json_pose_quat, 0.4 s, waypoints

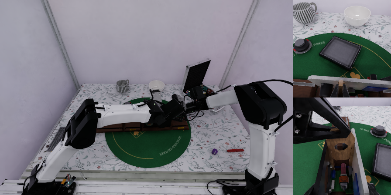R 361 -108 89, -6 94 -34, 100 6 -1, 63. L 359 -30 128, 86 12 -49, 13 -99 -1, 5. Camera -167 -1 655, 76 2 -65, 2 -100 0
{"right": {"position": [0.361, -0.108, 0.089], "rotation": [0.421, -0.562, -0.594, -0.392], "gripper": 0.063}, "left": {"position": [0.359, -0.030, 0.128], "rotation": [0.036, -0.862, -0.054, -0.502], "gripper": 0.005}}

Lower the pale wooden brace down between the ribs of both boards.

{"right": {"position": [0.361, -0.109, 0.089], "gripper": 0.062}, "left": {"position": [0.358, -0.028, 0.126], "rotation": [0.019, -0.865, -0.028, -0.501], "gripper": 0.000}}
